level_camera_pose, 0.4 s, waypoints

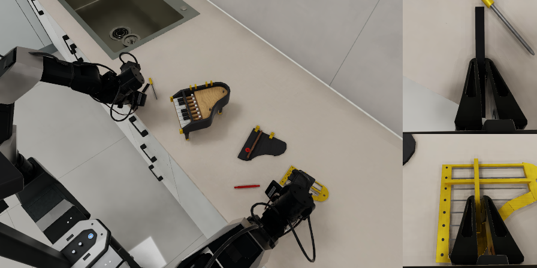R 257 735 272, 54 51 67, 78 0 -63, 5. L -220 738 604, 24 77 59, 93 0 -37, 9. Camera 750, -1 85 52, 100 1 0
R564684318554551567578500437005 L445684401524577559593500463009

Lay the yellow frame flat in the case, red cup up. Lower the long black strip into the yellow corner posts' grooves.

R564678318554551567578500437000 L445678401523577559593501463000
